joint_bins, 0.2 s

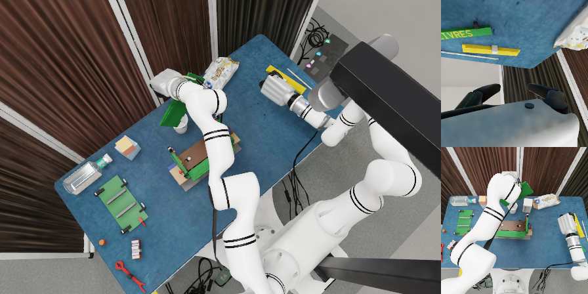R joints 54 -74 -12 -102 -43 87 -75, 481 -336 194, 46 -53 -71, 84 52 16, 40, tips -9 70 130, -9 131 136, -15 88 81, -33 87 76, -52 92 73. L joints -119 -94 -153 -2 -154 -58 -32, 599 -6 333, -14 -23 -96, 98 10 -16, 13, tips -7 80 135, -5 118 142, 6 89 89, 23 90 84, 42 97 82. Camera 139 207 1201, 26 -21 -94, -64 -77 0

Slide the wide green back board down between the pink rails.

128 124 132 143 143 115 132 90 128 128 128 128 128 128 128 128 128 128 128 128 128 128 128 122 124 134 129 134 125 130 0 128 128 128 128 128 128 128 128 128 128 128 128 128 128 128
